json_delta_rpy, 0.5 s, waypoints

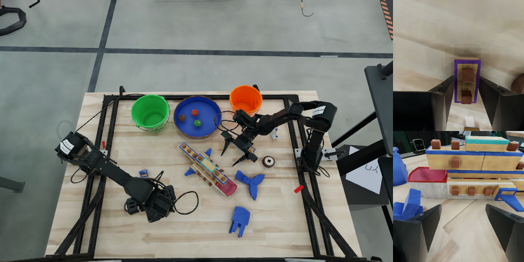R 27 -121 46, -64 64 -42, 70 72 3, 63. L -148 197 24, 0 0 -100, -30 96 0, 31. Camera -297 9 1021, 43 1 -90, -1 -100 -2

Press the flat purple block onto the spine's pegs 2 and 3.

{"right": {"position": {"x": -0.1, "y": 0.0, "z": 0.0}, "rotation": {"roll": -0.1, "pitch": 0.0, "yaw": 0.0}}, "left": {"position": {"x": 134.3, "y": -117.6, "z": 72.6}, "rotation": {"roll": -0.1, "pitch": -0.1, "yaw": 21.6}, "grip": 0.20}}
